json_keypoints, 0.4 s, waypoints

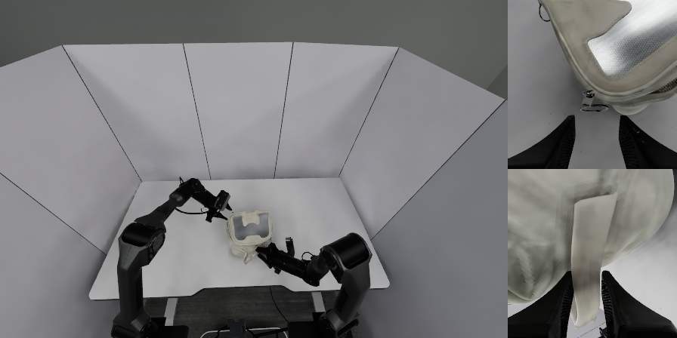R 241 -82 82, 51 77 -39, -38 -20 -90, 24. L 399 58 127, -3 -57 -82, -88 40 -24, 39. Camera -89 -34 904, 70 -3 -71, -3 -100 1
{"right": {"points": [180.0, -174.9, 128.7, 249.1, -77.9, 102.0, 232.3, -86.7, 62.6]}, "left": {"points": [402.6, 126.4, 225.7, 372.6, 70.3, 119.7, 424.7, 46.4, 134.1]}}

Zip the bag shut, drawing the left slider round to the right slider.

{"right": {"points": [179.9, -174.8, 128.6, 247.1, -78.9, 97.5, 234.3, -85.7, 67.2]}, "left": {"points": [401.7, 112.2, 212.5, 371.7, 55.4, 107.0, 423.4, 31.3, 121.7]}}
